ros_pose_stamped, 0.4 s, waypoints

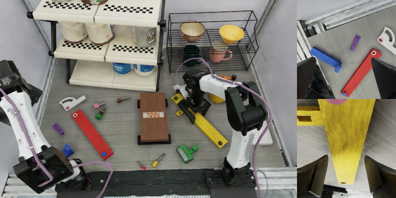R 284 -209 23, -1 -1 -100, 59 -80 0, 67. L 204 481 250, 19 54 -82, 95 -32 0, 103. Camera -193 21 953, 53 0 -85, -2 -100 -1
right_pose: {position: {x: 0.2837, y: -0.2091, z: 0.0226}, orientation: {x: 0.950, y: 0.313, z: -0.005, w: 0.001}}
right_gripper: {position: 0.0673}
left_pose: {position: {x: 0.2036, y: 0.4808, z: 0.2495}, orientation: {x: -0.776, y: -0.554, z: -0.245, w: 0.175}}
left_gripper: {position: 0.1028}

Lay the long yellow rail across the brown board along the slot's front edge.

right_pose: {position: {x: 0.2806, y: -0.2102, z: 0.0166}, orientation: {x: 0.951, y: 0.309, z: -0.006, w: -0.001}}
right_gripper: {position: 0.0670}
left_pose: {position: {x: 0.2035, y: 0.4809, z: 0.2496}, orientation: {x: -0.776, y: -0.554, z: -0.245, w: 0.176}}
